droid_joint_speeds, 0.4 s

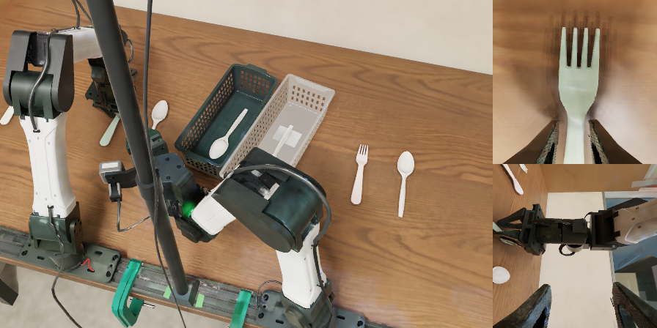R joints 71 103 37 65 22 -90, 220 165 193, 67 74 -1, 0 1 100, 48. L joints 7 121 82 -52 -3 8, 375 311 17, -1 5 -100, 0 -100 -5, 26. Camera -278 -197 977, 52 14 -84, 26 -97 0

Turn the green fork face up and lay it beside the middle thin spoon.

[0.00, 0.00, 0.00, 0.00, 0.00, 0.00, 0.49, 0.01, -0.17, 0.34, -0.50, 0.01, 0.03, 0.60]
